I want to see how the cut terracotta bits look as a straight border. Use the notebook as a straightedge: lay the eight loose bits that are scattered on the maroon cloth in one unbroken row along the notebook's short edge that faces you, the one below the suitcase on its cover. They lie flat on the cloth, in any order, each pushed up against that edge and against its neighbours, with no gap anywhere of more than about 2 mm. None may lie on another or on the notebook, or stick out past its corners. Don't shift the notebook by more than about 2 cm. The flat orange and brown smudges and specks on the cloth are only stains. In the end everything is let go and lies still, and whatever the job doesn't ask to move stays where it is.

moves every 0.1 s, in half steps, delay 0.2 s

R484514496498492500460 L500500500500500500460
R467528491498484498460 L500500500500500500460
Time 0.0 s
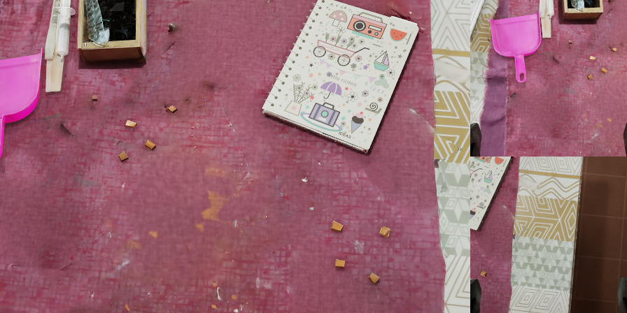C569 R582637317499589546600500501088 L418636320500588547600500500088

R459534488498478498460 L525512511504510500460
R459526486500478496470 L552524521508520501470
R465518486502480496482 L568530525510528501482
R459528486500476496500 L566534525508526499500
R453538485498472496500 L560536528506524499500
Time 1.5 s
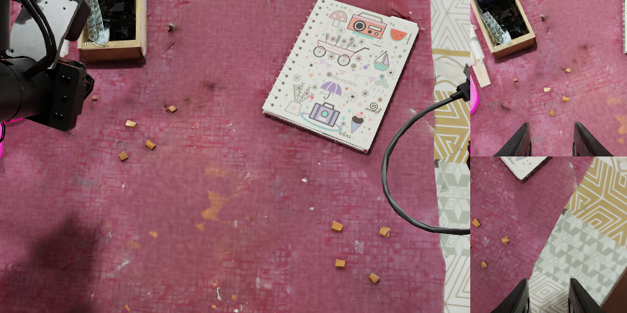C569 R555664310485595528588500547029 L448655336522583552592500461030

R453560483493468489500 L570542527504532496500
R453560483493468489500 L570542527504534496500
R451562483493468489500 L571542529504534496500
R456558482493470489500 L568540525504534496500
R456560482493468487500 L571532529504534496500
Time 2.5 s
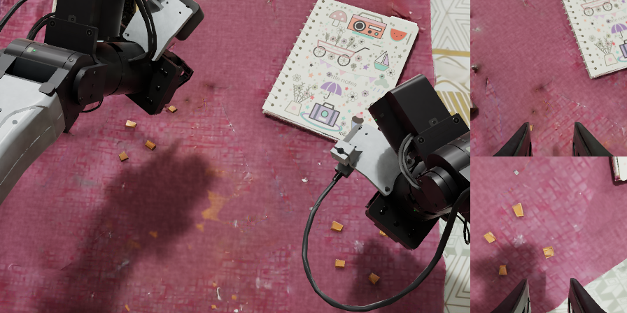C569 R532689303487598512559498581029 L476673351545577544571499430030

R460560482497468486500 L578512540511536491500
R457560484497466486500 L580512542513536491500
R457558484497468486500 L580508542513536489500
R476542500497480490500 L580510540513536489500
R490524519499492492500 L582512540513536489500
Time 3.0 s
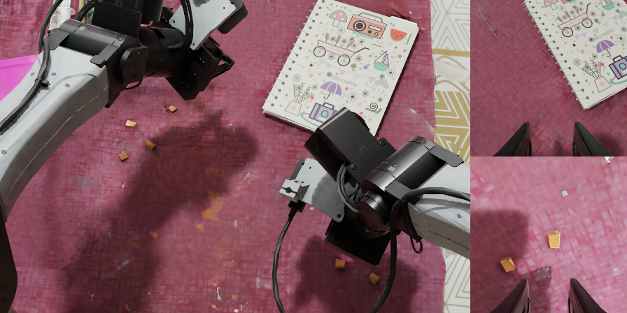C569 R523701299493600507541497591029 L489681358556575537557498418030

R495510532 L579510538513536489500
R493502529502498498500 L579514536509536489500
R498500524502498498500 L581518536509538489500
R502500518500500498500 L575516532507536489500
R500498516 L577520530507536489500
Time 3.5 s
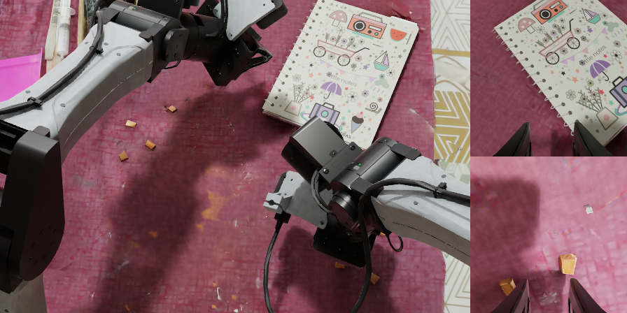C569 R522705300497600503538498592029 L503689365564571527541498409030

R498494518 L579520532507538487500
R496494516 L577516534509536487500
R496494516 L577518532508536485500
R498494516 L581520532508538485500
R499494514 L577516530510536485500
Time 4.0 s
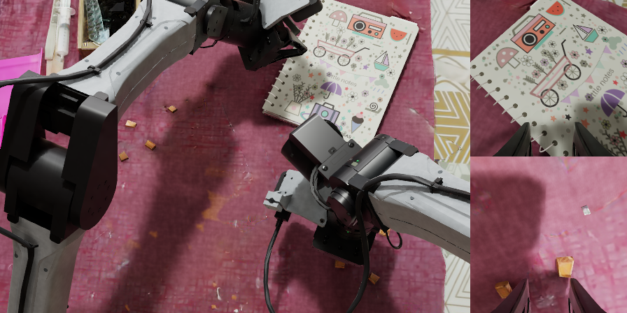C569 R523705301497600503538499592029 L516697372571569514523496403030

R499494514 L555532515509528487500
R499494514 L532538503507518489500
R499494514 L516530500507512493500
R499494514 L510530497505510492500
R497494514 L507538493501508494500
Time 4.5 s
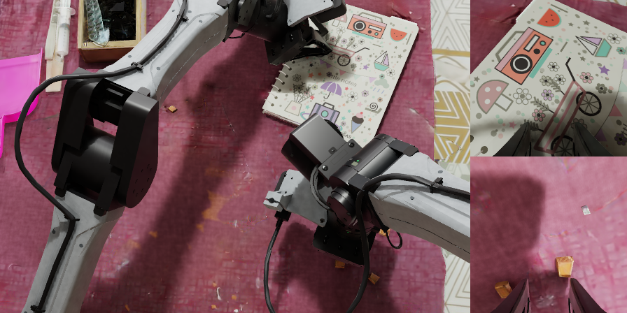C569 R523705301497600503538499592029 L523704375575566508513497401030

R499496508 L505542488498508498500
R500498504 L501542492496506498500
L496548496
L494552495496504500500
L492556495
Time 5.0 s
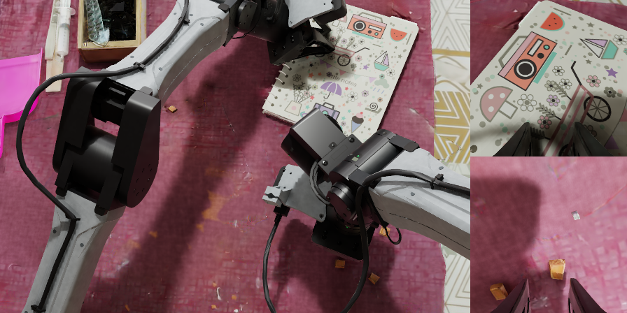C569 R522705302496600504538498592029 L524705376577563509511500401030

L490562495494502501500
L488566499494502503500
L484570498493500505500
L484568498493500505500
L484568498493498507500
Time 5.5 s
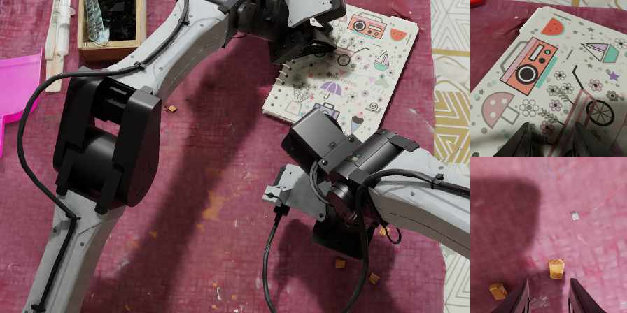C569 R522705302496600504538498592029 L524705377579561509510501401030

L484570498495498510500
L484568498495498510500
L484568496493498509500
L484568496493498509500
L484568496493498509500
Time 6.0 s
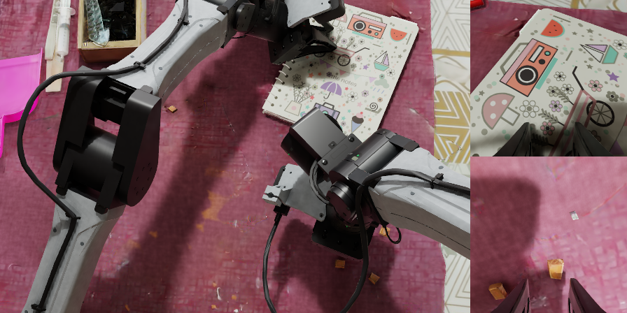C569 R522705302497600504538498592029 L524704377580560508510501400030

L484570496493498509500
L484568498495498510500
L484566496495498510500
L484566496493498511500
L484568496493498511500
L484566496495498512500
R500508502498500498500 L484566496495498512500
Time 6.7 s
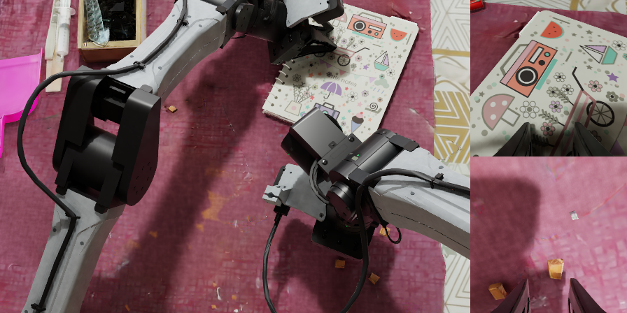C569 R522705302497600504538498592029 L524704377581559508509501400030

R500514504496500496500 L484566496493498511500
R502518504494500495500 L484566496493498511500
R502518504494500495500 L484566496495498512500
R500514504 L484566496495498512500
R500512504496500498500 L484566496495498512500
R500510504496500498500 L484566496495498512500
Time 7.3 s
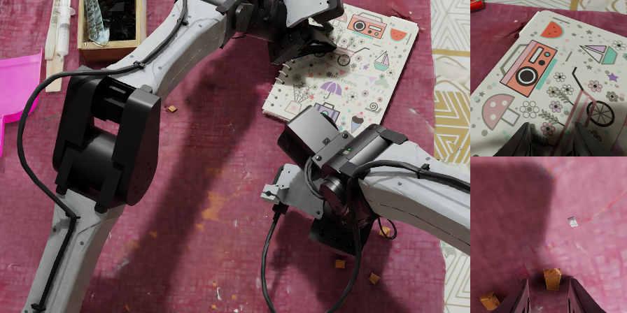C569 R522708303500600501538500592029 L524704377581559508509501400030

R500510502 L484566496493498511500
R502510498 L484566496493498511500
R504510496 L484566496495498512500
R504510496 L484566496495498512500
R504510496 L484566496495498512500
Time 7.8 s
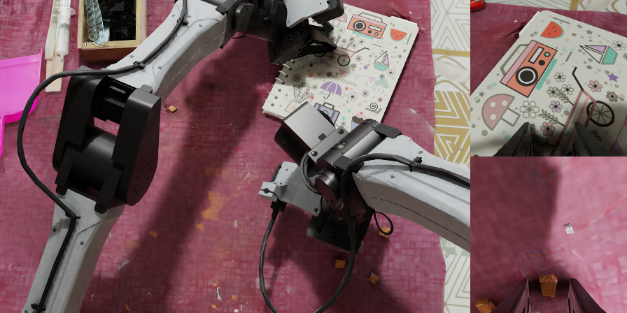C569 R522708304500600500538500592029 L524704377581559508509501400030

R504510496 L484566496493498511500
R502510496 L484566496493498511500
R502510496 L484566496495498512500
R505510494498500498471 L484566496495498512500
R505508494498500498471 L484566496493498511500
R503510494496500498492 L484566496493498511500
R503510492496500498492 L484566496495498512500
R503508492496500500492 L484566496495498512500
R503510492 L484566496495498512500
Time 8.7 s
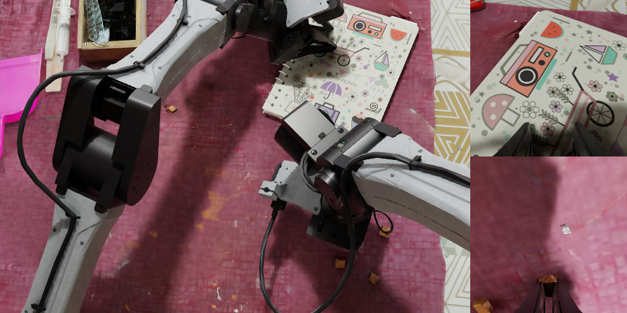C569 R522708304501600500538500592009 L524704377581559508509501400030

R503510492 L484566496493498511500
R501476494500500502492 L484566496493498511500
R500440496504500504492 L484566496495498512500
R489452529504498504492 L484566496495498512500
R475468568507496507492 L484566496493498511500
R480488558506496505492 L484566496493498511500
R489506551500494500492 L484566496495498512500
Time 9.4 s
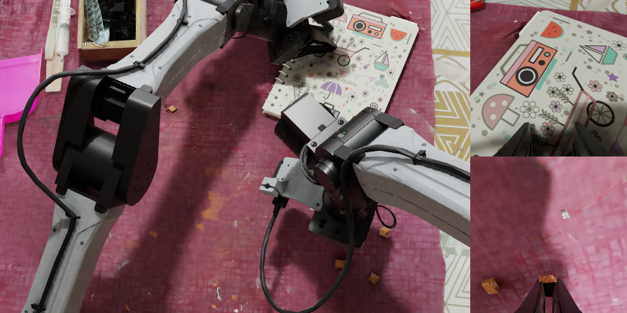C569 R521702309500600501538499592009 L524704377581559508509501400030

R486502559502490500492 L484566496495498512500
R485496555504492502492 L484566496493498511500
R487494553504492502492 L484566496493498511500
R487496547502492502492 L484566496495498512500
R485496553504494502492 L484566496495498512500
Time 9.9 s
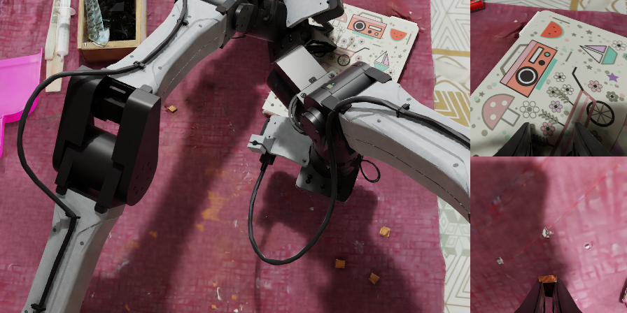C569 R518703322500600502535499594009 L524704377581559508509501400030

R491498533502494502492 L484566496493498511500
R492506523498496500492 L484566496493496511500
R494512518 L484566496495498512500
R494516518496498500492 L484566496493498511500
R495514514 L484566496493496511500
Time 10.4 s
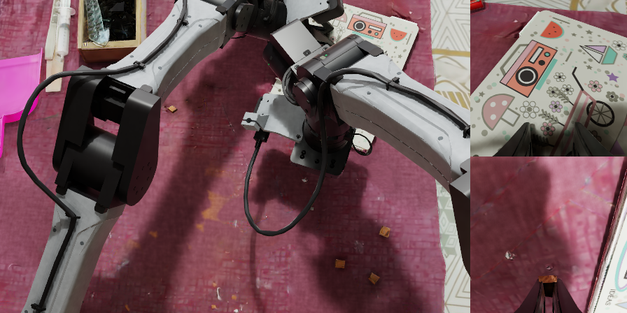C569 R517704328500600502533498594009 L524704377581559508509501400030

R493510513496498500492 L484566496495498512500
R493508511 L484566496493498511500
R493510511 L484566496493498511500
R495510510498500500492 L484566496495498512500
R495506508 L484566496495498512500
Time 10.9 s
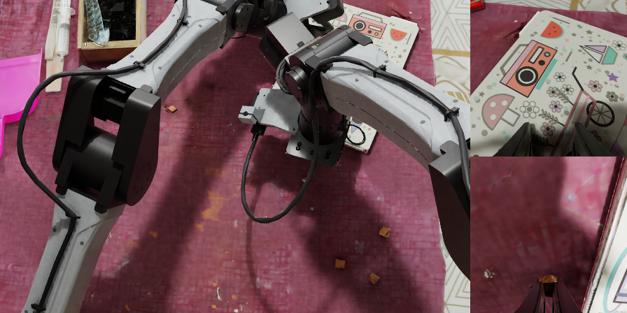C569 R516708332501600500533500595009 L524704377581559508509501400030

R496502502 L484566496493498511500
L484566496493496511500
L484566496495498512500
L484566496493498511500
L484566496495498512500
L484566496495498512500
L484566496493496511500
L484566496493498511500
R498500500500500500521 L484566496493498511500
R498500500500500500521 L484566496495498512500
R500500500500500500515 L484566496495498512500
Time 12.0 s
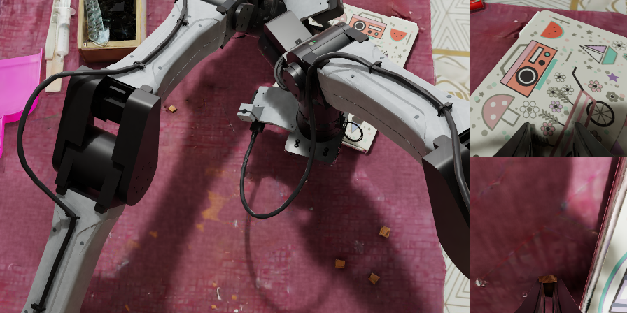C569 R516708332501600499533500594014 L524704377581559508509501400030

L484566496493498511500
L484566496493498511500
L484566496495498512500
R498466504504500502500 L484566496495498512500
R495430506508500505500 L484566496495498512500
R487440485511496507500 L484566496493498511500
R481458464515492510500 L484566496493496511500
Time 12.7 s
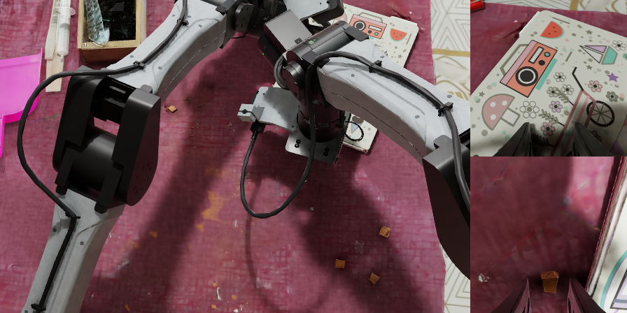C569 R517706332503600497533502594029 L524704377581559508509501400030

R484476436513490509500 L484566496495498512500
R483490424507490507500 L484568496493498511500
R490494441506492505500 L484566496493498511500
R496500476500500502500 L484566496495498512500
R500506500498502500500 L484566496495498512500
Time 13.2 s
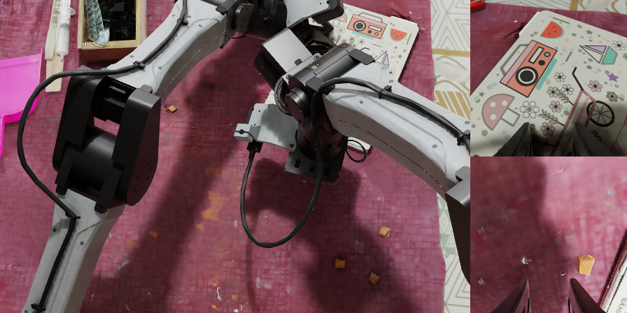C569 R515704323499600502527498596029 L524704377581559508509501400030

R501512508496504498500 L484566496493496511500
R499516514494504497500 L484566496493496511500
R503518512494504497500 L484566496493498511500
R503512512 L484566496493498511500
R501506512 L484566496495496512500
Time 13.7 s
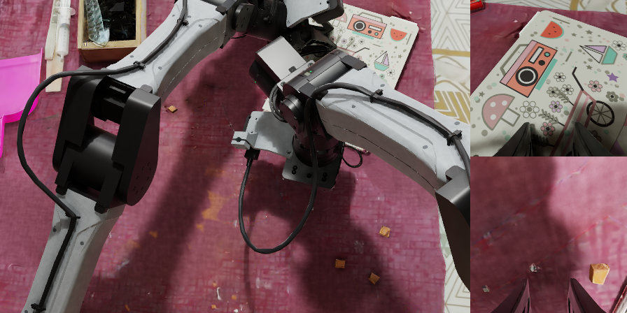C569 R515707324501600500528500596029 L524704377581559508509501400030

R501502514 L484566496495498512500
R502500518 L484568496493498513500
R504500519 L484566496493496513500
R503500512 L484566496495496514500
R501500506 L484566496495496514500
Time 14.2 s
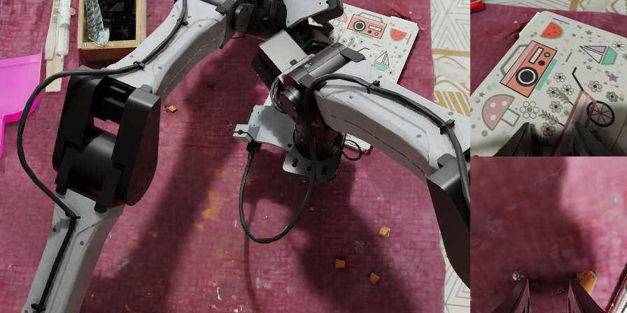C569 R515708327501600500529500596029 L524704377581558508509501400030

L484566496493496513500
L484566496495496514500
L484566496495496514500
L484566496493496513500
L484568496493496513500
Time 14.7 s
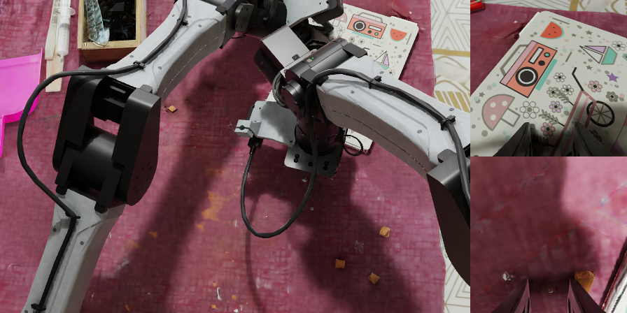C569 R515708328501600500529500596029 L524704377581558508509501400030

L484566496495496514500
R500502504498500500500 L484566496495496514500
R501502510498502500500 L484566496495496514500
R503504514 L484566496493496513500
R505502515 L484568496493496513500
R505500515 L484566496495496514500
R505500515 L484566496495496514500
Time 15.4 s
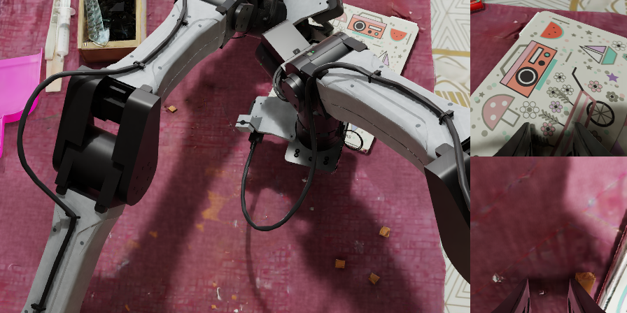C569 R516708330501600499530500596029 L524704377581558508509501400030

R503500512 L484566496493496513500
R501502506 L484566496493496513500
L484566496495496514500
L484566496495496514500
L484566496493496513500
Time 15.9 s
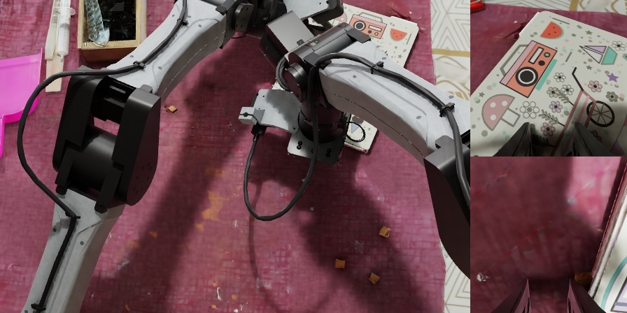C569 R517708332501600499529501596029 L524704377581558508509501400030

L484566496493496513500
L484566496495496514500
L484566496495496514500
L484566496493496513500
R505490488504500500506 L484566496493496513500
R510480477506498503506 L484566496495496514500
R522460462504498500500 L484566496495496514500
R531438449500498498500 L484566496493496513500
R521442448506484499500 L484566496493496513500
R509456453514468503500 L484566496495496514500
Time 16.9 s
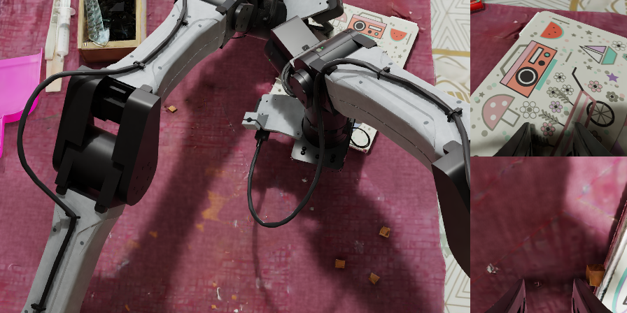C569 R519705327501600497529503596035 L524704377581558508509501400030

R512476445512456501500 L484566496495496514500
R510486439510450499500 L484566496493496513500
R512486437508446497500 L484566496493496513500
R514484441510446497500 L484566496495496514500
R514484443512446497500 L484566496495496514500
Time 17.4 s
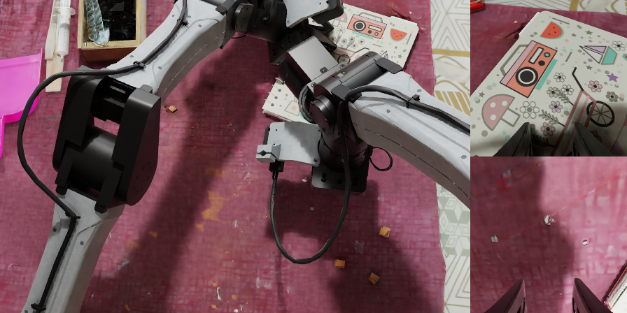C569 R522703318500600499508501600035 L524704377581558508509501400030

R514486441512446499500 L484566496493496513500
R516488441510446499500 L484566496493496513500
R518488441510446499500 L484566496495496514500
R516490441510446499500 L484566496495496514500
R516492441510444499500 L484568496493496513500
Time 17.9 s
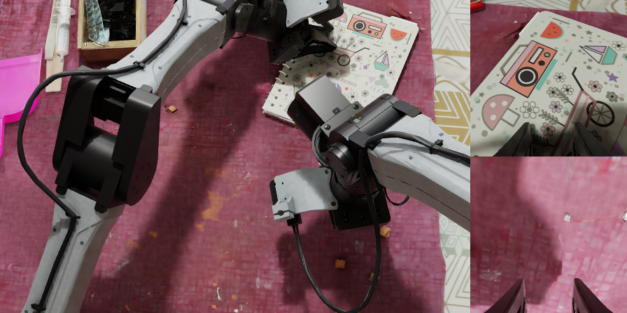C569 R525702307499600502477498597035 L524704377581558508509501400030

R516494441510444499500 L484566496493496513500
R518494441510446499500 L484566496495496514500
R518494441510446499500 L484566496495496514500
R518494441510446499500 L484568496493496513500
R518498441510446501500 L484566496493496513500
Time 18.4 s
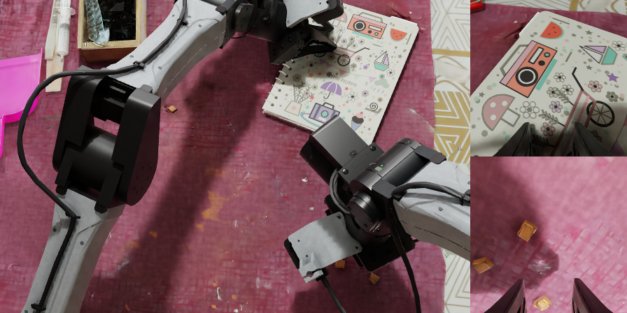C569 R529702295497600504445495583035 L524704377581558508509501400030

R518500441508446501500 L484566496495496514500
R522502440506446499500 L484566496495496514500
R524502436504448496500 L484566496493496513500
R521502452502462498500 L484566496493496513500
R510508483502478498500 L484566496495496514500
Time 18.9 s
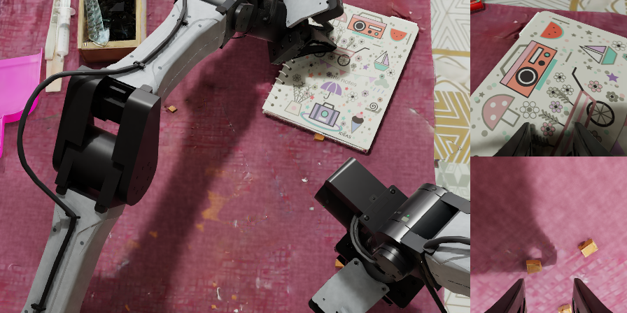C569 R532702286495600506424492564035 L524704377581558508509501400030

R501514506500488498500 L484566496495496514500
R501520512498494496500 L484566496493496513500
R499516512 L484566496493496513500
R499510512498498498500 L484566496495496514500
R497508512 L484566496495496514500
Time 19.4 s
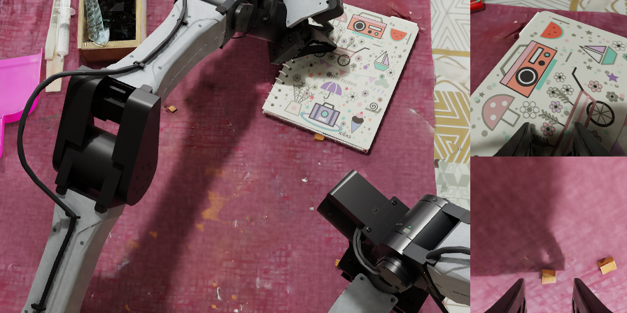C569 R533705286497600503418496557035 L524704377581558508509501400030

R497510512498500498500 L484566496493496513500
R497510510 L484568496493496513500
R499508506496498498500 L484566496495496514500
R504506500496498496500 L484566496495496514500
L484568496493496513500
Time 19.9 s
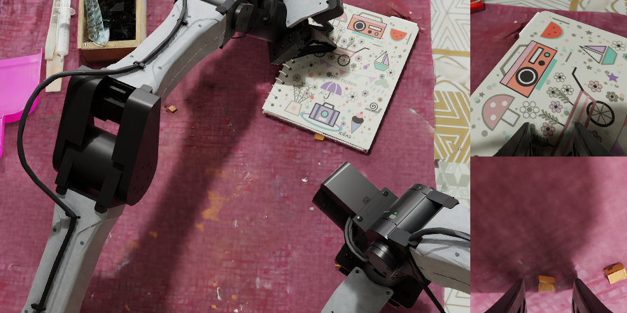C569 R533708288500600500418500558035 L524704377581558508509501400030

L484566496493496513500
R502500496 L484566496495496514500
R502500496 L484566496495496514500
R502500496 L484566496493496513500
L484568496493496513500
R502500496 L484566496495496514500
L484566496495496514500
L484566496493496513500
L484566496493496513500
L484566496495496514500
L484566496495496514500
L484568496493496513500
L484566496493496513500
L484566496495496514500
L484566496495496514500
L484568496493496513500
L484566496493496513500
L484566496495496514500
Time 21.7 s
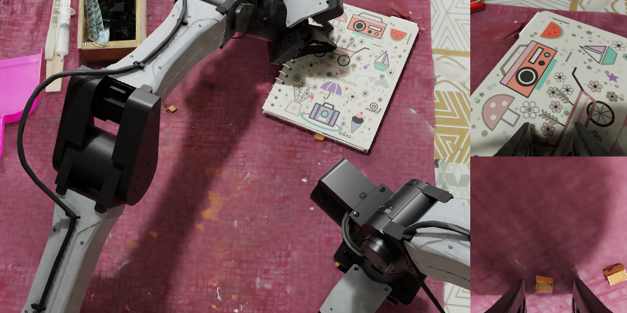C569 R533708288501600499418501557035 L524704377581558508509501400030

R502502500500500500465 L484566496495496514500
R502502500500500500465 L484566496493496513500
R500502500500500500489 L484566496493496513500
R500500500500500500491 L484566496495496514500
R500500500500500500491 L484566496495496514500
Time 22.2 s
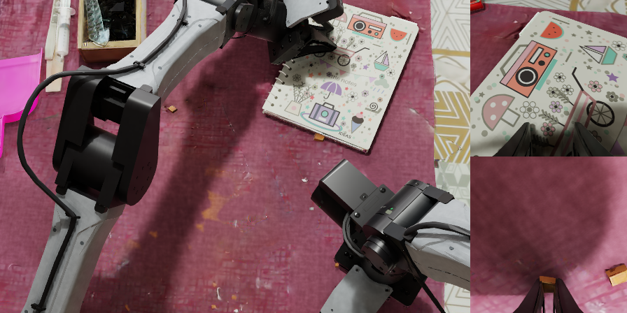C569 R533708288501600499418501557010 L524704377581558508509501400030

R500500500500500500491 L484566496493496513500
L484568496493496513500
L484566496495496514500
R498470502502500502491 L484566496495496514500
R498440504504500504491 L484566496493496513500
R479450530507516509491 L484566496495496514500
R458470562513530511491 L484566496495496514500
R463490567507544507491 L484566496493496513500
R470498563502552504491 L484566496493496513500
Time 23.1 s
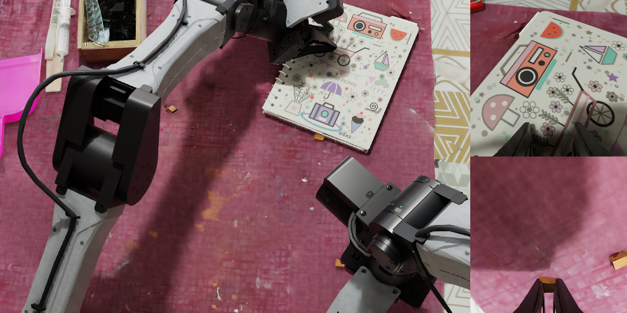C569 R533702288501600499420501560010 L524704377581558508509501400030

R470496563503556506491 L484566496495496514500
R468494563505556507491 L484566496495496514500
R468494563503556506491 L484568496493496513500
R470494563503558506491 L484566496493496513500
R470496563503558506491 L484566496495496514500
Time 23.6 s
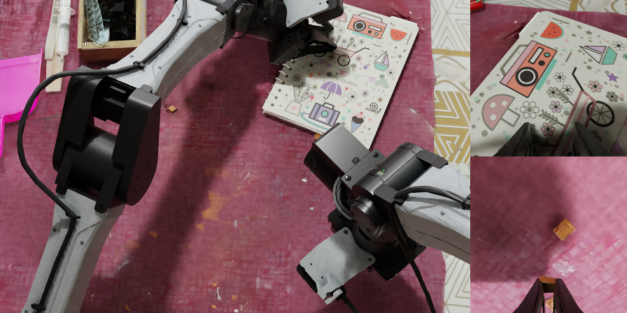C569 R530703297501600499442501581010 L524704377581558508509501400030

R470496563503558506491 L484566496495496514500
R472496560501558506491 L484566496495496514500
R477498554500560504491 L484566496493496513500
R477498554500560504491 L484568496493496513500
R474498556500558504491 L484566496495496514500
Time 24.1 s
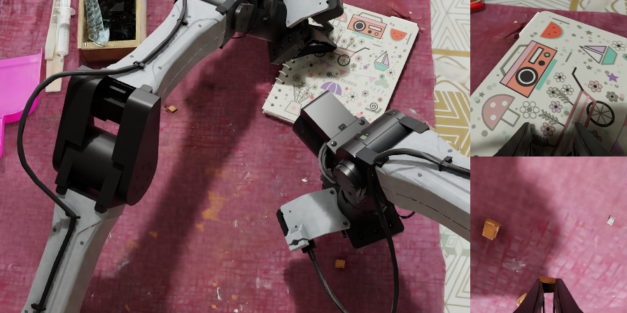C569 R526703306500600500472500596010 L524704377581558508509501400030

R474498560502558504491 L484566496495496514500
R472498560504558504491 L484566496495496514500
R474500560504560504491 L484566496493496513500
R476500560504560504491 L484566496493496513500
R478500560504560504491 L484566496495496514500
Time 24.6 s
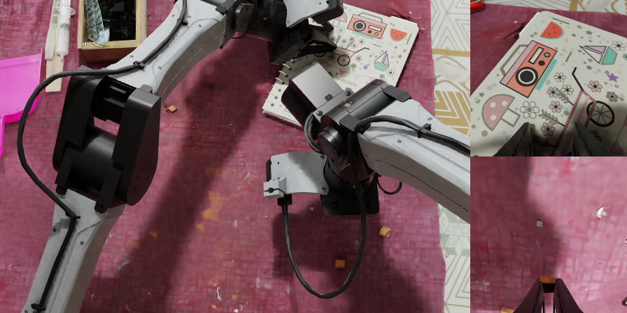C569 R522703314500600501504499600010 L524704377581558508509501400030

R478500560504558504491 L484566496495496514500
R481500546502544502491 L484566496493496513500
R486510541500530502491 L484566496493496513500
R488516537498518500491 L484566496495496514500
R490520539498510500491 L484566496495496514500
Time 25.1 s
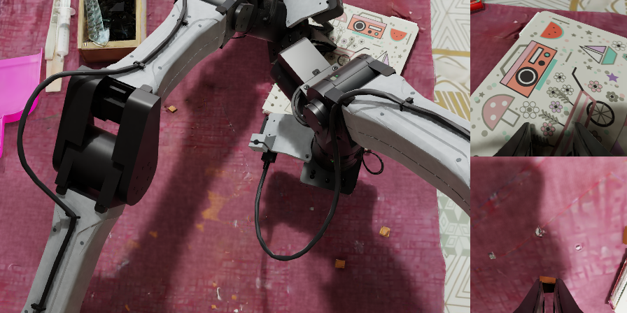C569 R519703321500600501532499595010 L524704377581558508509501400030

R490518535500508500491 L484568496493496513500
R491514533500506500491 L484568496493496513500
R491512533 L484566496495496514500
R491510529 L484566496495496514500
R493510529 L484566496493496513500
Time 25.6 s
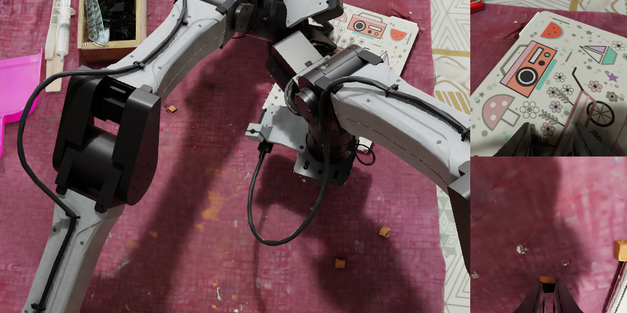C569 R518706325501600499534501594010 L524704377581558508509501400030

R493512531500504500491 L484566496493496513500
R493510529 L484566496495496514500
R494508523 L484566496495496514500
R494506520 L484566496493496513500
R494504521 L484566496493496513500
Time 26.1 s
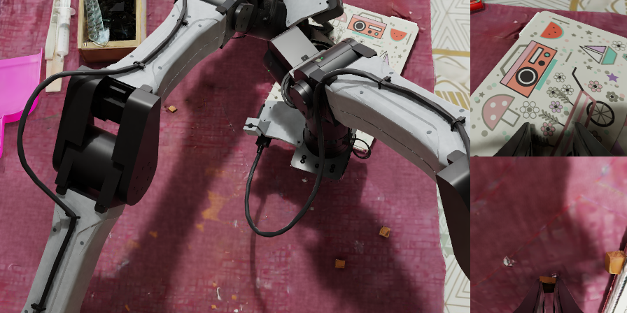C569 R518707326502600498535501594010 L524704377581558508509501400030

R494504521 L484566496495496514500
R494504521 L484566496495496514500
R494504521 L484566496493496513500
R494504520 L484566496495496514500
R496504516 L484566496495496514500
R497502510 L484566496495496514500
R497500510 L484566496493496513500
R497500508 L484568496493496513500
